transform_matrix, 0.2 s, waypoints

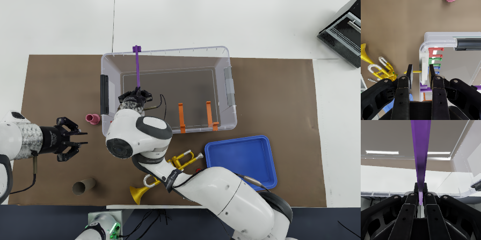R 676 176 204, 69 5 -72, -10 99 -2, 9. L 469 339 294, 5 -23 -97, 100 9 3, 29. Camera 460 4 891, 13 -1 -99, 1 -100 1
right matrix: -0.717 -0.098 0.691 0.676 -0.085 0.995 0.053 0.176 -0.692 -0.021 -0.721 0.204; gripper: 0.009
left matrix: -0.084 0.995 0.051 0.469 0.968 0.094 -0.234 0.339 -0.238 0.029 -0.971 0.294; gripper: 0.029

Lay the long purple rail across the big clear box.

right matrix: -0.707 -0.088 0.702 0.673 -0.063 0.996 0.062 0.171 -0.704 0.000 -0.710 0.203; gripper: 0.000
left matrix: -0.082 0.995 0.049 0.470 0.967 0.092 -0.239 0.339 -0.242 0.028 -0.970 0.293; gripper: 0.028
